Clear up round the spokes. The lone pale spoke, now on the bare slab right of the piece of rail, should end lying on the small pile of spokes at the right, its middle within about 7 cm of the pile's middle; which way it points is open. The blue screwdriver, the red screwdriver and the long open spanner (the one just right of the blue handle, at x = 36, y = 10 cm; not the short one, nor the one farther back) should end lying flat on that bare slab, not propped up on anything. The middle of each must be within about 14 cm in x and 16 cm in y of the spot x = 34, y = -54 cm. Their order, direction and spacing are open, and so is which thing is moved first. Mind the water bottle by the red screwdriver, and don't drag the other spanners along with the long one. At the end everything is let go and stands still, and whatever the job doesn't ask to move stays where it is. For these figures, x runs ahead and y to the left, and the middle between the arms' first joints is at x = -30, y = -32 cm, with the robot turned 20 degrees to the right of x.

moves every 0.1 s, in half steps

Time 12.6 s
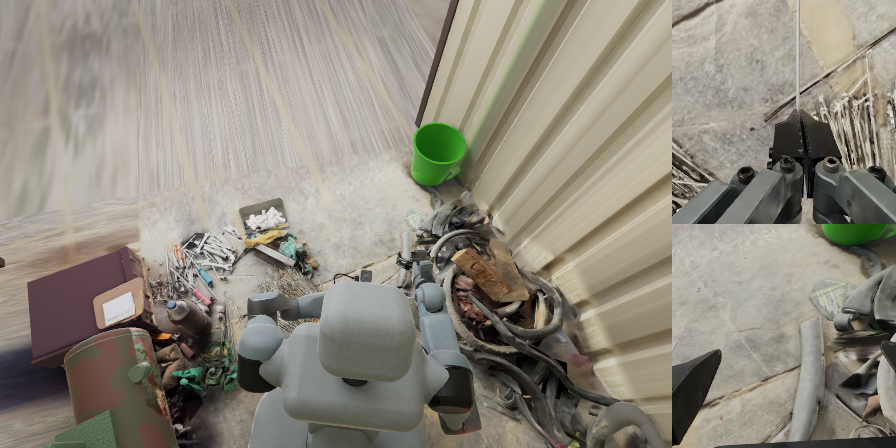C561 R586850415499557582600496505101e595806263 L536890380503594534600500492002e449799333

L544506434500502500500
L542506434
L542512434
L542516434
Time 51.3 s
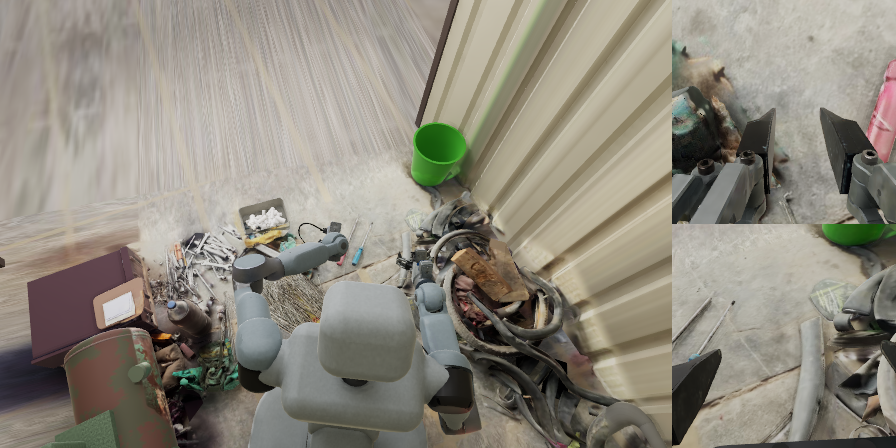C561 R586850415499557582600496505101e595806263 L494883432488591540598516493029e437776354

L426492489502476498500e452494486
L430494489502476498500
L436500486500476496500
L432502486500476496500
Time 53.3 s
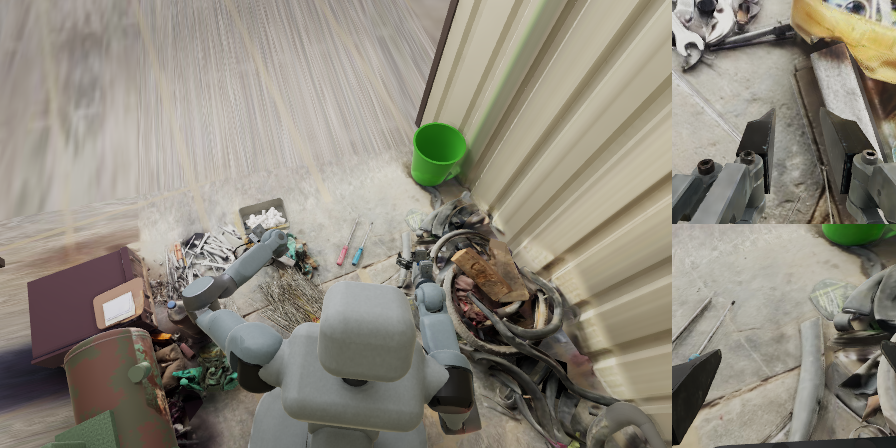C561 R586850415499557582600496505101e595806263 L422882423465590525569506573029e407775333

L428512487502474498500
L424512487502476500500
L424512487502476500500
L424514485502474500500
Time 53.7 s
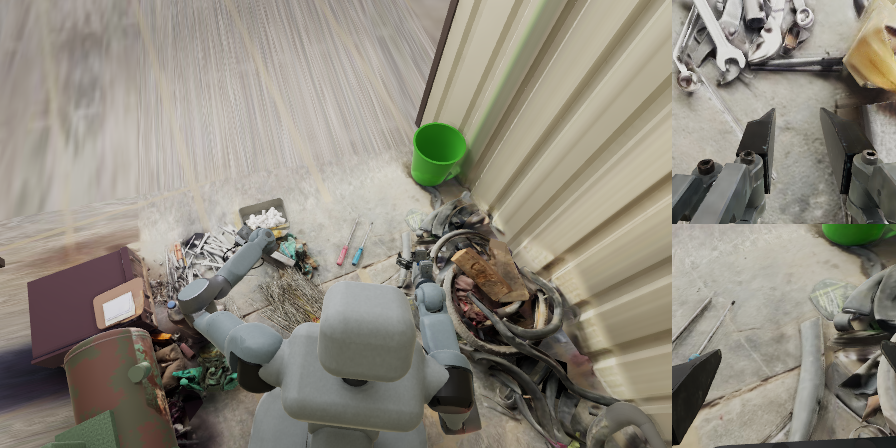C561 R586850415499557582600496505101e595806263 L410884422462590521557505582029e406775331

L424516485502474500500e502512488
L426518485502474500500e505516489
L428522485502474500500
L430522485502474500500
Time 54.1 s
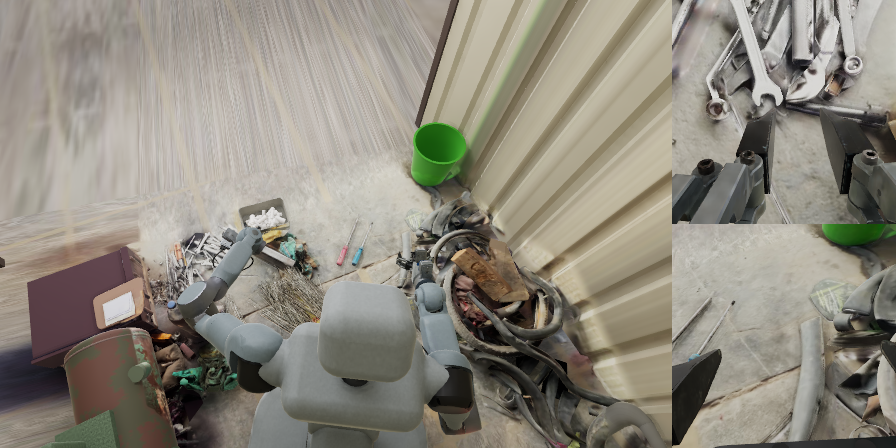C561 R586850415499557582600496505101e595806263 L395886420459590516542503591029e406777330

L430522485502476500500
L438522486500478500500
L448518488500482500500
L461514495502486500500
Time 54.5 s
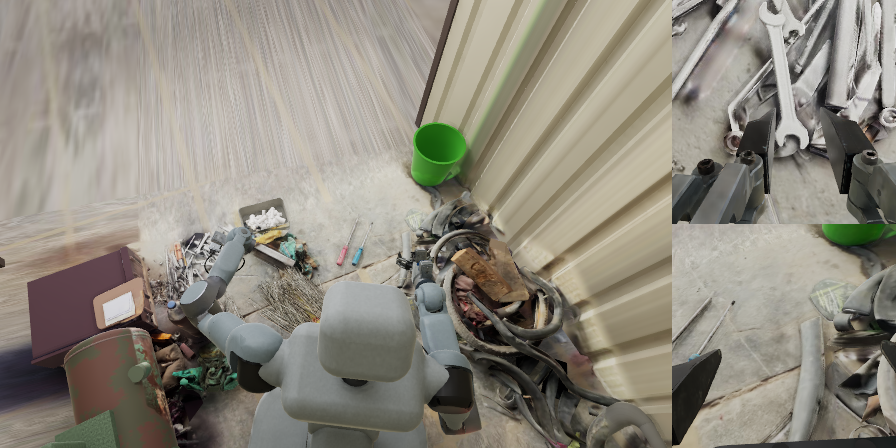C561 R586850415499557582600496505101e595806263 L382890418457589511527502596029e408778331

L469510496502488500500
L477508495500490500500
L479506497500492500500
L484506498502494500500
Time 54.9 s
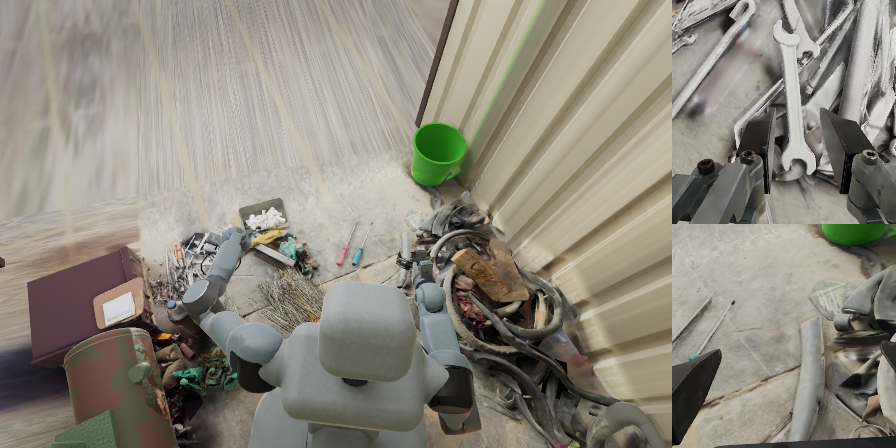C561 R586850415499557582600496505101e595806263 L377892417456589509521501598029e409778332

L486508498502494500500
L487508496500494500500
L485506496500494500500
L486506500500494500500
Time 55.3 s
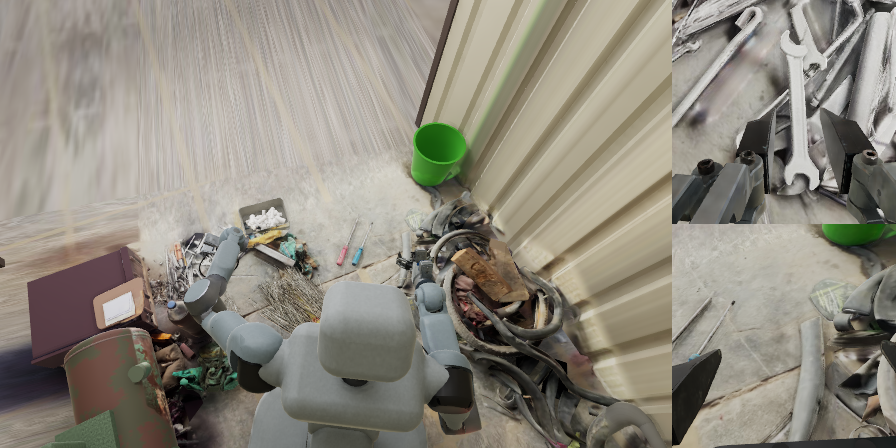C561 R586850415499557582600496505101e595806263 L374893417455589508518501598029e410779333

L492504499
hold
hold
hold
L498520500500498498500
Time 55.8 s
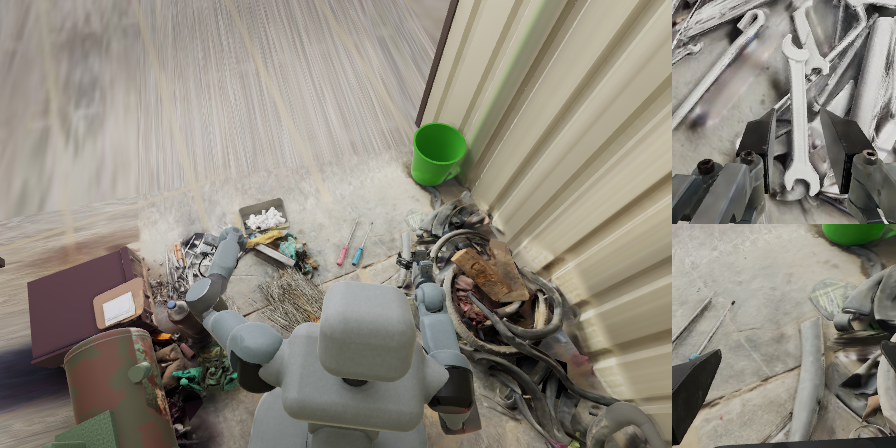C561 R586850415499557582600496505101e595806263 L374893417455589507517501599029e411779334

L496534502500496498500
L496536499
L492528497500496502500
L489522495
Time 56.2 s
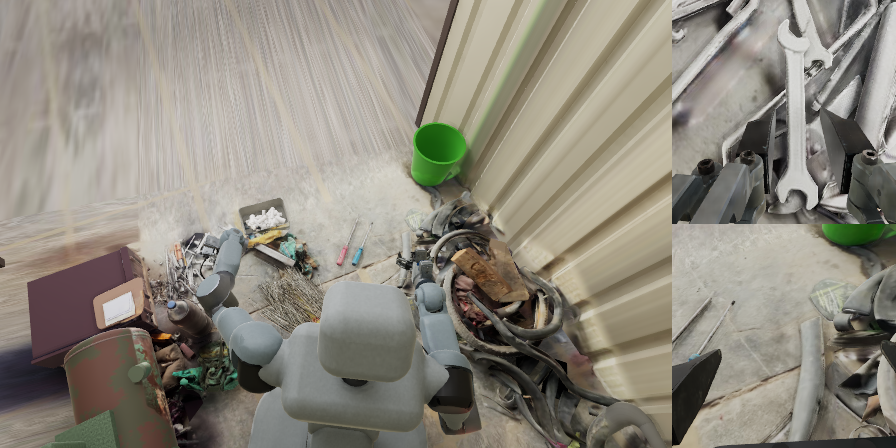C561 R586850415499557582600496505101e595806263 L374900418456589507515500599029e418781339

L494512497498496500500
L496510499
L498512500
L498516496e517506506
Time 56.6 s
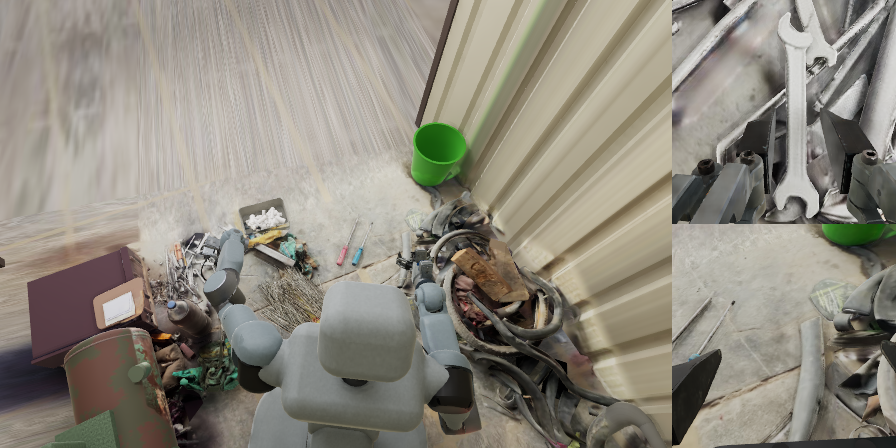C561 R586850415499557582600496505101e595806263 L373903418456589506514501599029e423781342

L498514496
L500508496e508502503
L498506498
L498506500
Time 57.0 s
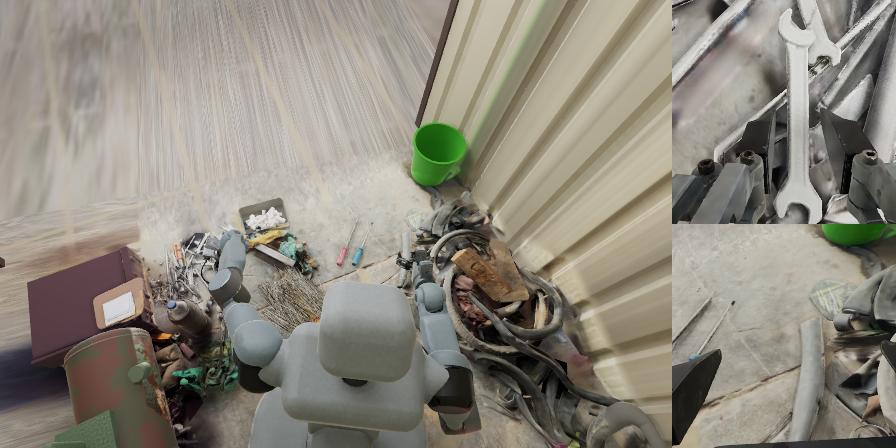C561 R586850415499557582600496505101e595806263 L373904418456590506513500599029e426782344

L500506498500500500472e502502500
L498502496500500502472e495502495
L498502498500500502483
L500502496500502500486
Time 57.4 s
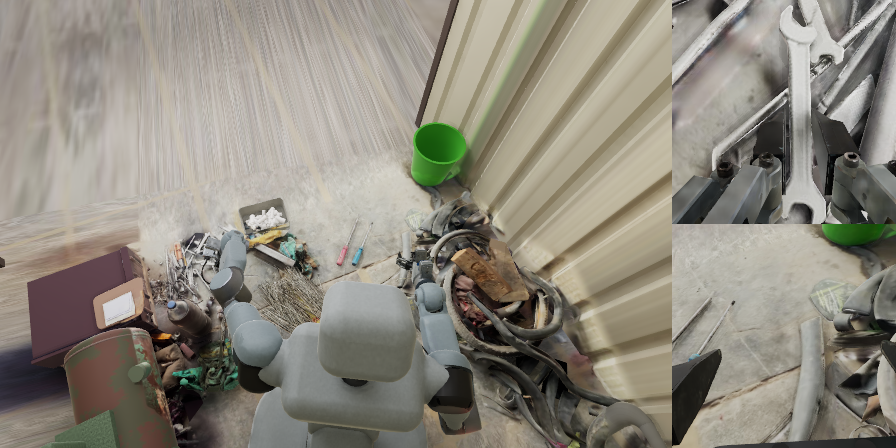C561 R586850415499557582600496505101e595806263 L373905418455589506513500599016e427782344

L500502496500500500485e495502495
L500502496500500500485
L502502498
hold
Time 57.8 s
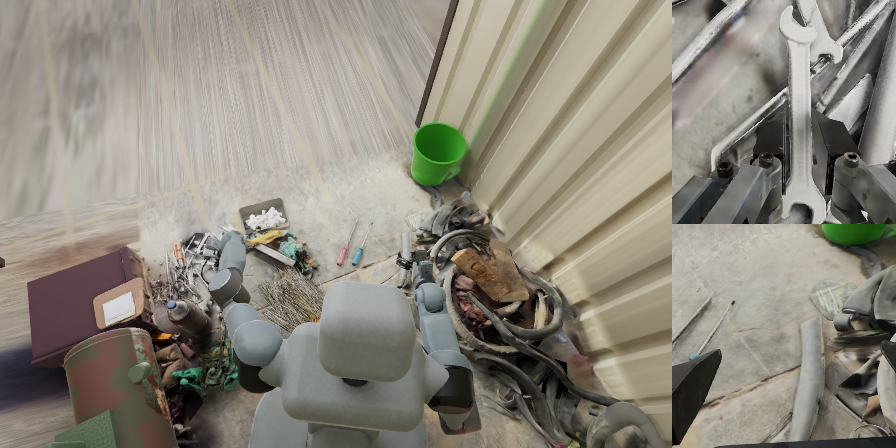C561 R586850415499557582600496505101e595806263 L373905418456589507514500599016e425782343

L500502496
L500502496
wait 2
L504468498
L508432499498502500490
L538410517502516498490
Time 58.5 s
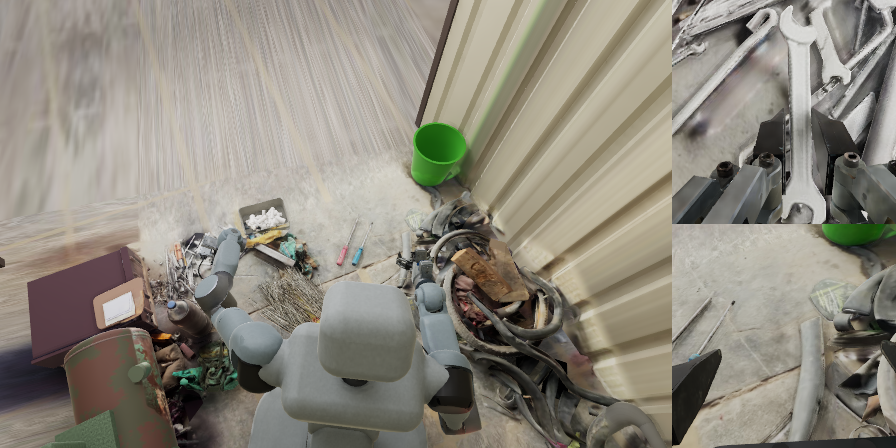C561 R586850415499557582600496505101e595806263 L372896416454589505513502599016e415780337

L578406529503526496490
L590434527501530496490
L586458524502530498490
L578472514500528498490e487502479
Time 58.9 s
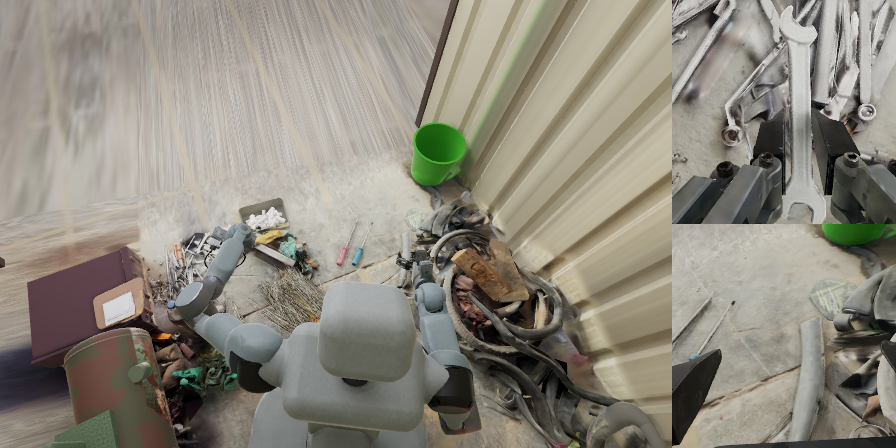C561 R586850415499557582600496505101e595806263 L385884420457590513529500596016e405776329

L547482508500518498490e494504485
L552490512502516498490
L560492511500522500490
L578496513498528498490
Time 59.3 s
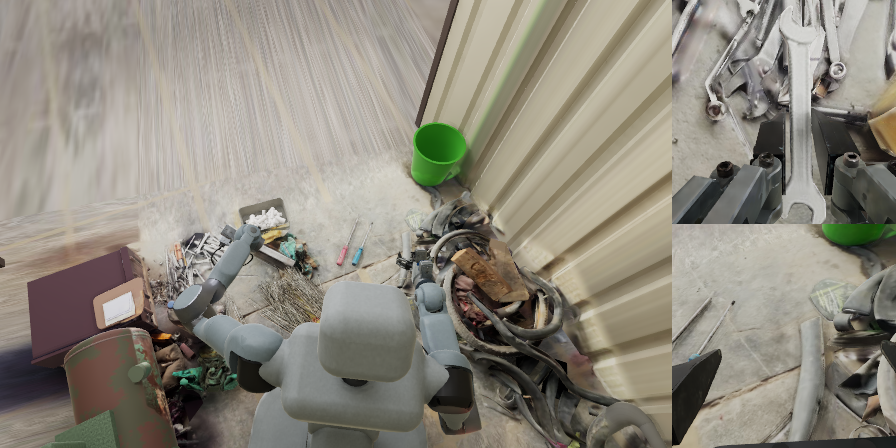C561 R586850415499557582600496505101e595806263 L396881422460590519543500590016e404777327

L578496513500528498490
L578496514500528498490
L578498514500528498490
L577496517500528500490
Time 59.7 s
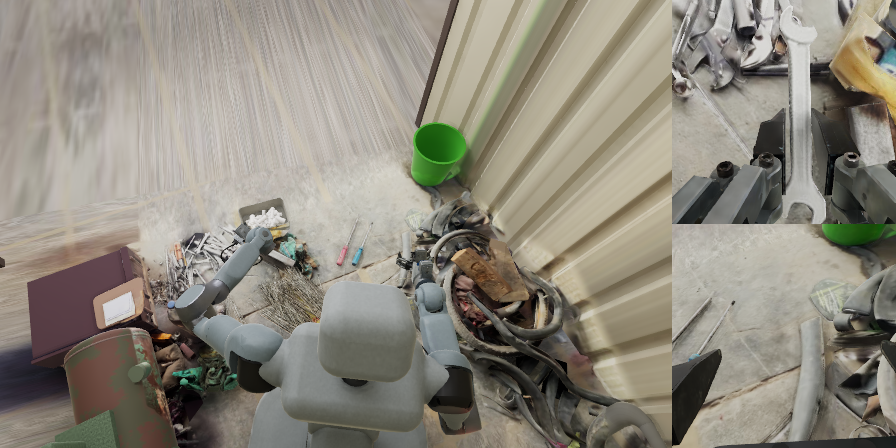C561 R586850415499557582600496505101e595806263 L412880424465590526561501579016e405778328

L579494518500528500490
L579494518500528498490e515514504
L579494518500528498490e516514502
L578496514500526496490
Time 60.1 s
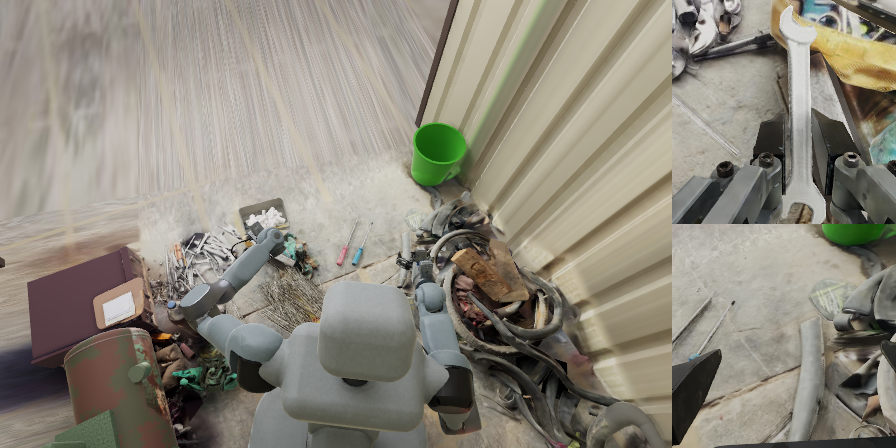C561 R586850415499557582600496505101e595806263 L425879427470590531574501568016e407779329

L576498515500526498490
L575496517500528498490
L579496516500528498490
L575494517500526500490
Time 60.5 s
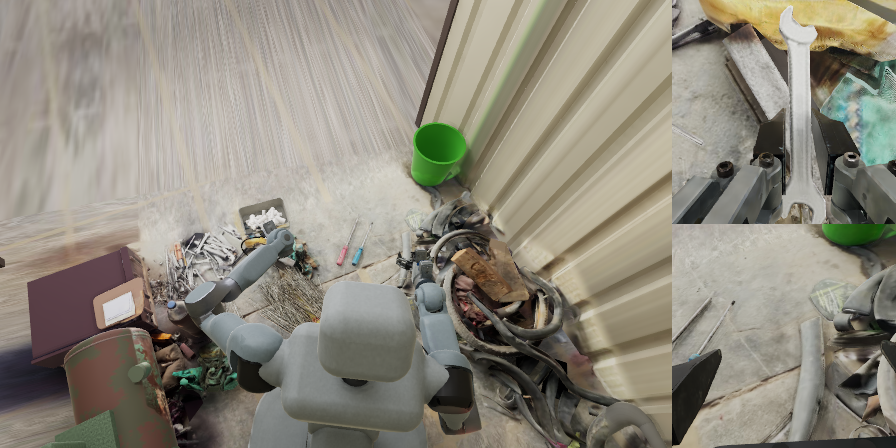C561 R586850415499557582600496505101e595806263 L441879429478591535586501550016e411780331

L579498516500526498490
L579500518500528498490
L574502515500526500490e526514511
L572506515500526500490e530514512
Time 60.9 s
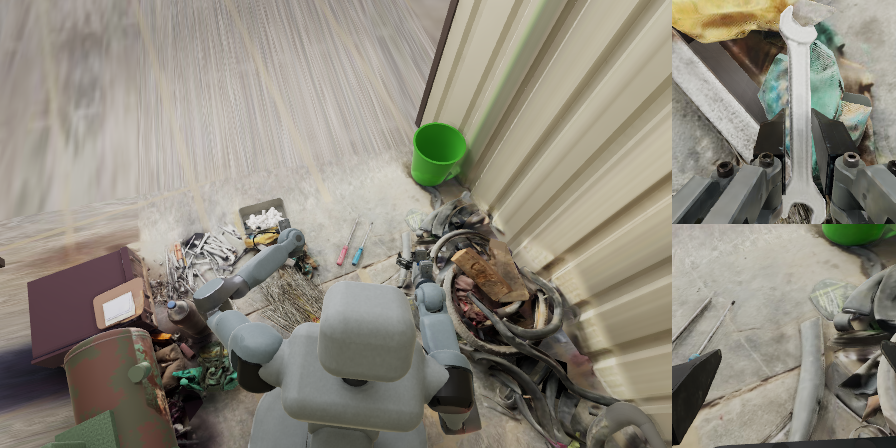C561 R586850415499557582600496505101e595806263 L457879432486591538595501533016e415782335

L574510513500526498490
L566510514500526500490
L568512516500526500490
L570516515498526500490
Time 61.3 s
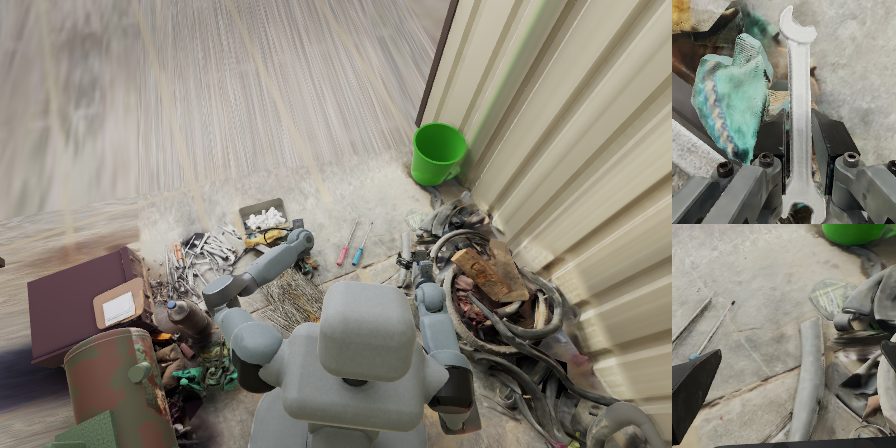C561 R586850415499557582600496505101e595806263 L471882434494592540599500514016e421783339

L568518514498524500490
L566518516500524500490
L564522514498524500490
L562524514498524500490e537486538
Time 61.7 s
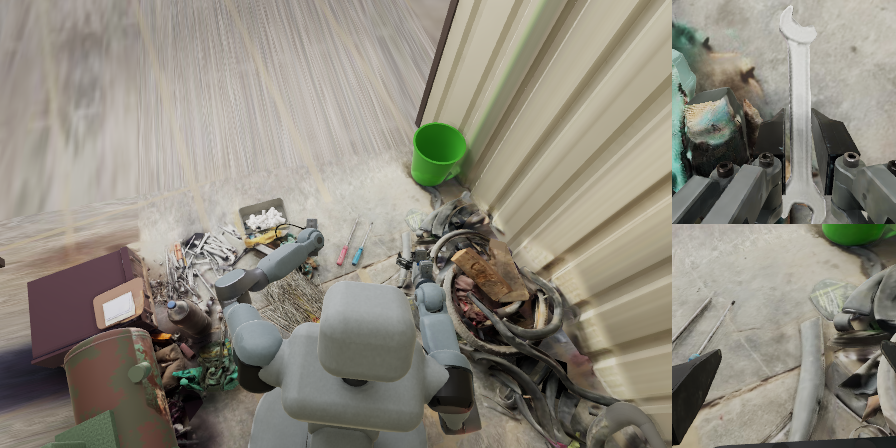C561 R586850415499557582600496505101e595806263 L485886436502592539600500496016e429783344

L558530515500522500490e541484539
L552538516500522502490
L550542512498520502490
L533544510498514502490
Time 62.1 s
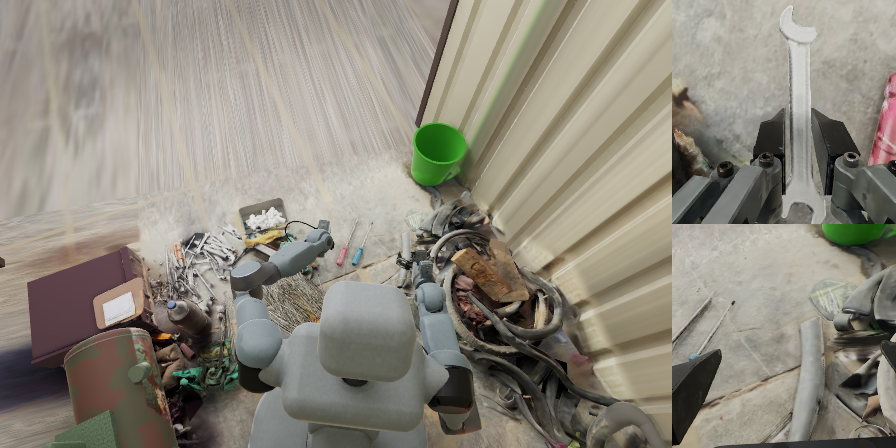C561 R586850415499557582600496505101e595806263 L497894439508592538598499481016e438782350

L517542510500508502490
L507538507500506502490
L507528505500506502490e530492516
L507520505e526490517
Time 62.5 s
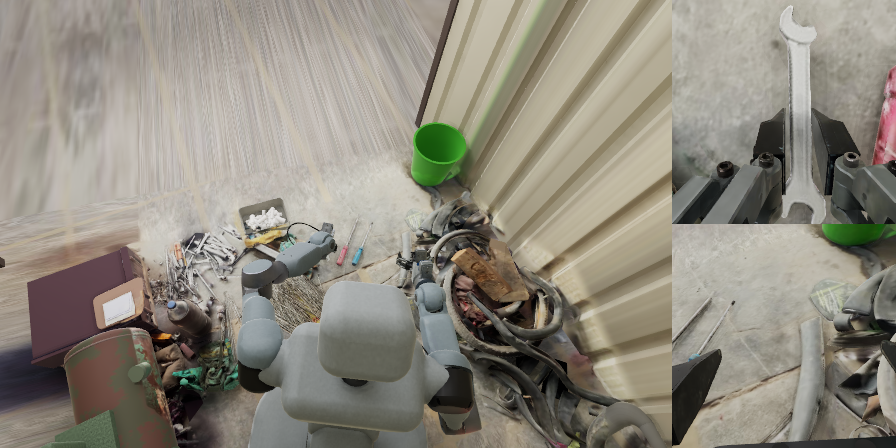C561 R586850415499557582600496505101e595806263 L500901439509592537597500477016e445782352

L503516508
L505514505500502500490
L502514504
L500514504500502502490
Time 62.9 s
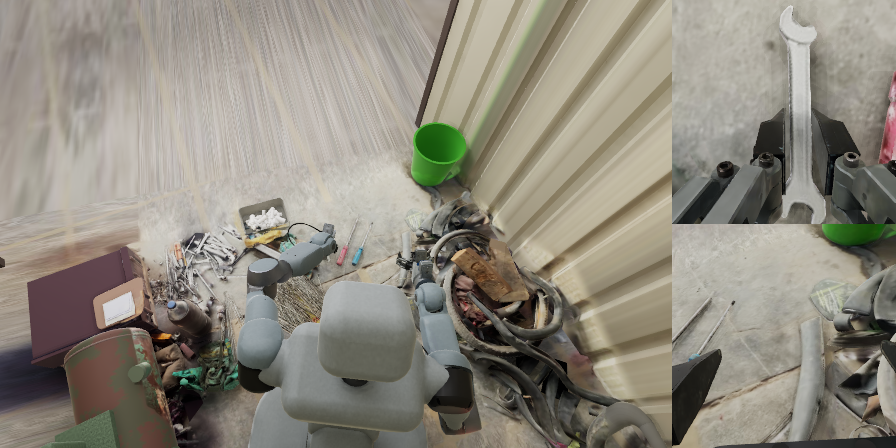C561 R586850415499557582600496505101e595806263 L501903440509592537597500476016e449782353

L502510502
L500508502
L500510502
L500508500
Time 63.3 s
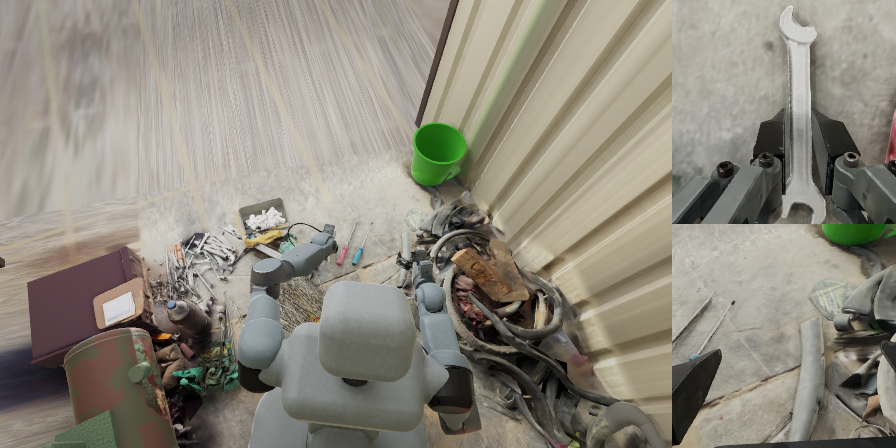C561 R586850415499557582600496505101e595806263 L501905440509592537597501475016e451782353

L500504498e503494506
Le499492506
L499498504
L500498504
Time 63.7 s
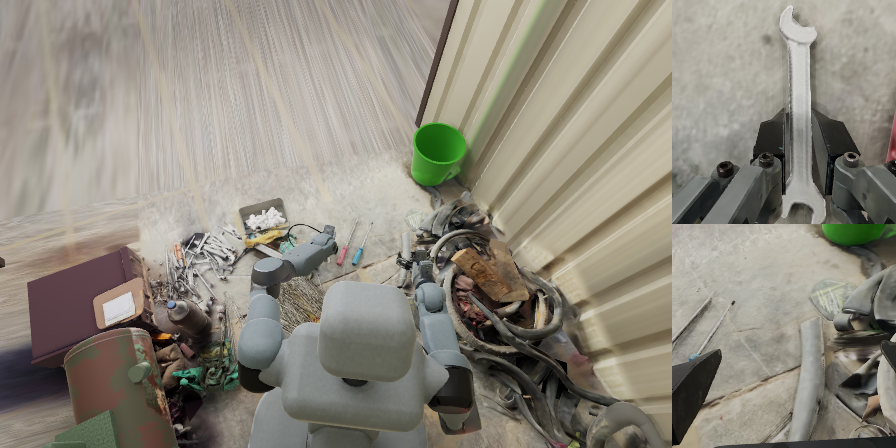C561 R586850415499557582600496505101e595806263 L501906440509592537597501475016e451782354

L500498504
L502498504
L502498504
L502498502
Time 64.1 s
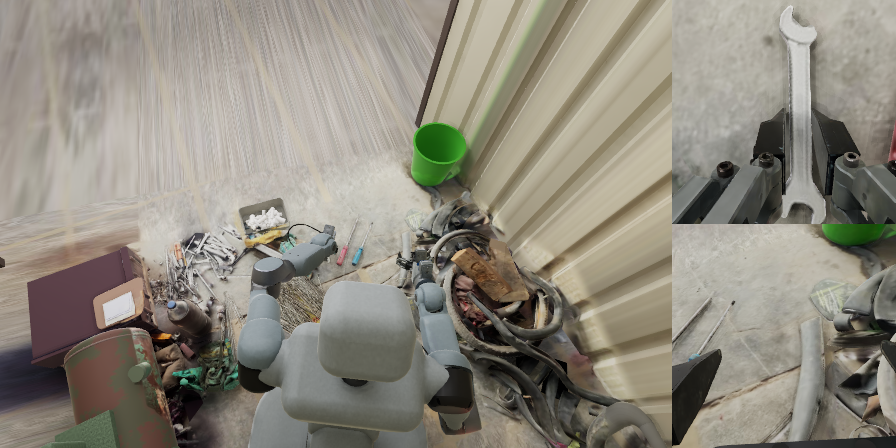C561 R586850415499557582600496505101e595806263 L501906440509592537597501475016e452782354

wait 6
L500498500500500500517
L500498500500500500517
L498500500500500500515
L498502500500500500505
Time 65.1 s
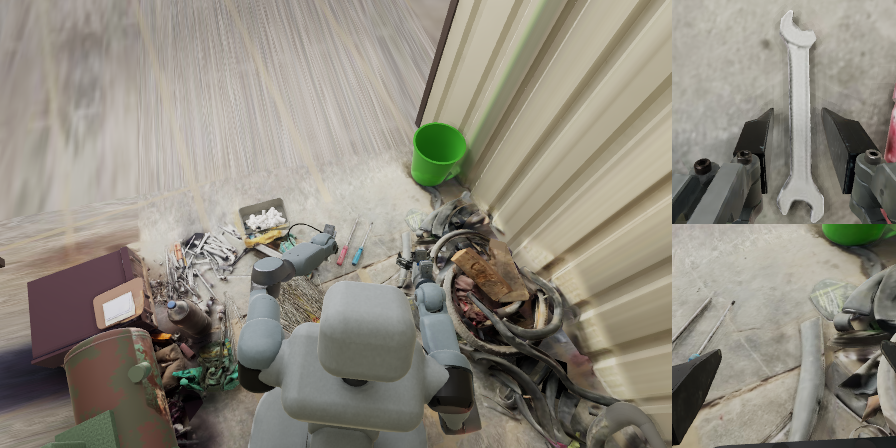C561 R586850415499557582600496505101e595806263 L502906440509592537597500475031e451781354

hold
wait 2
L498468498
L498434496
L502400482510502497500
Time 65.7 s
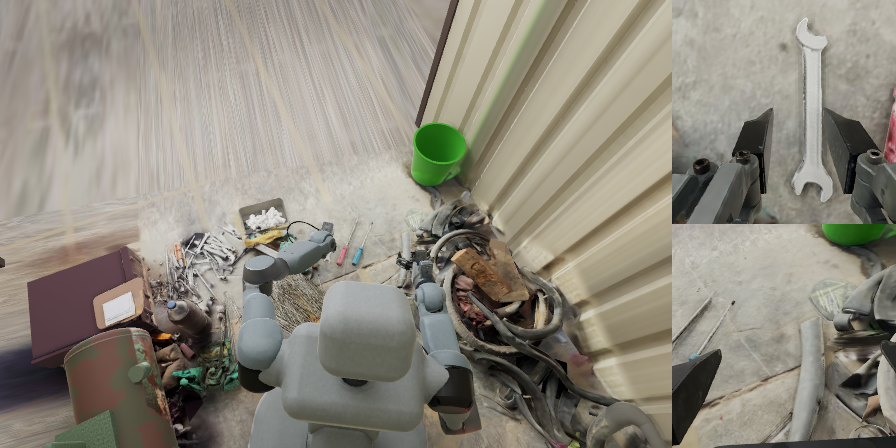C561 R586850415499557582600496505101e595806263 L498897440507592539597502476032e443779354

L509388461517502492500
L515400444517504490500
L519412443515504492500
L515436458509504495500
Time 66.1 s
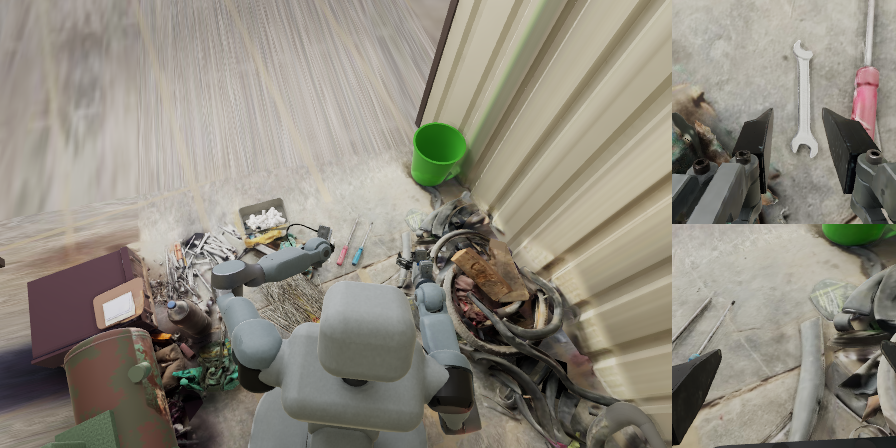C561 R586850415499557582600496505101e595806263 L498879432511586549597501476032e423775348

L513456472505504495500
L506478487
L501494492
L500502496
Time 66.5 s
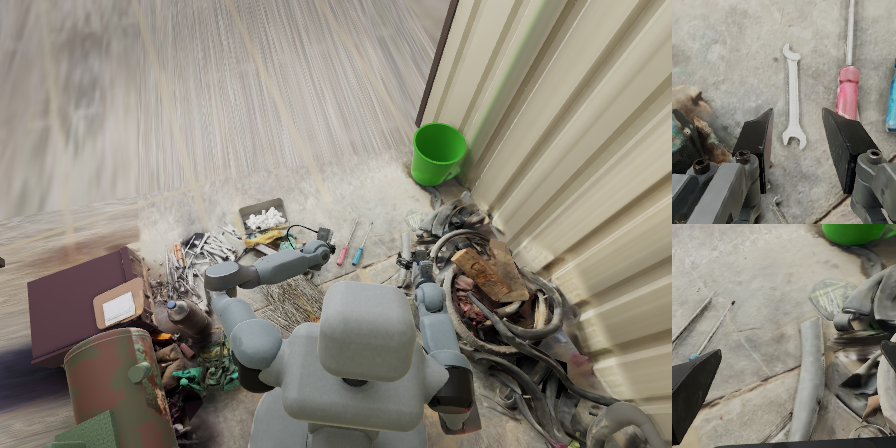C561 R586850415499557582600496505101e595806263 L499874430513585551597500474032e420773347

hold
hold
hold
hold
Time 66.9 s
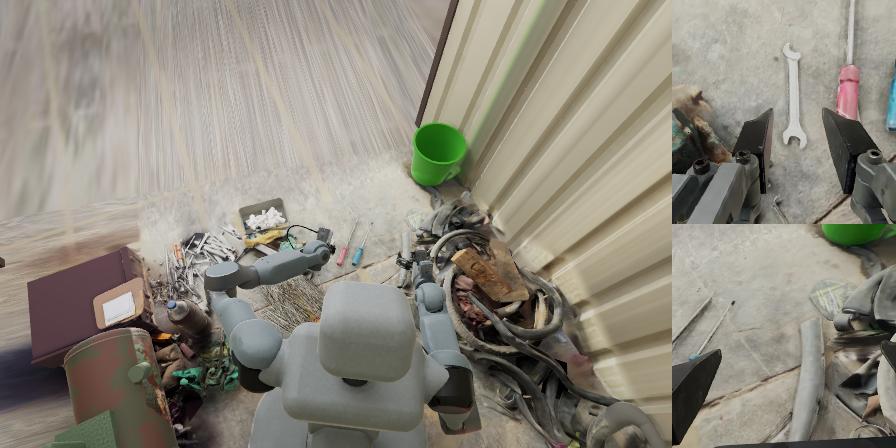C561 R586850415499557582600496505101e595806263 L499875430513585551597500474032e420774346

hold
hold
hold
hold
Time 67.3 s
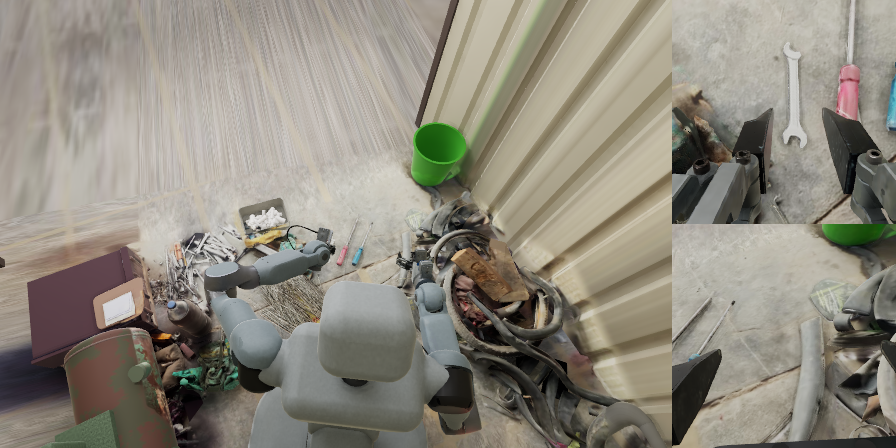C561 R586850415499557582600496505101e595806263 L499875430513585551597500475032e420774346

hold
hold
hold
hold
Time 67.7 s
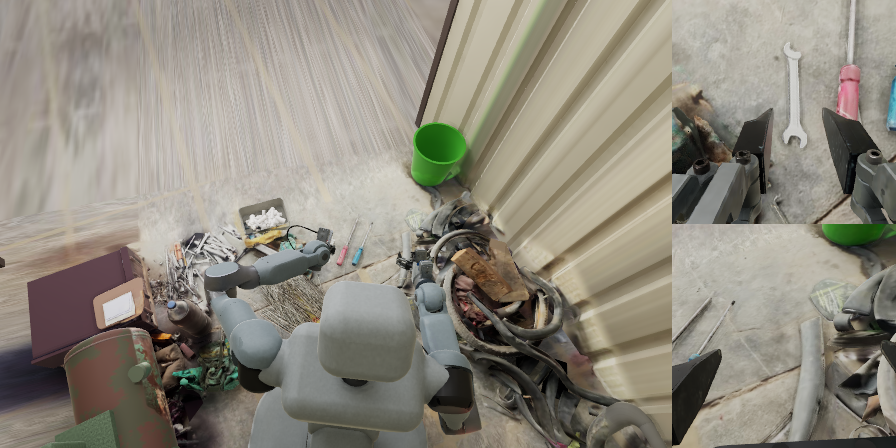C561 R586850415499557582600496505101e595806263 L499875430513585551597500475032e420774346

done
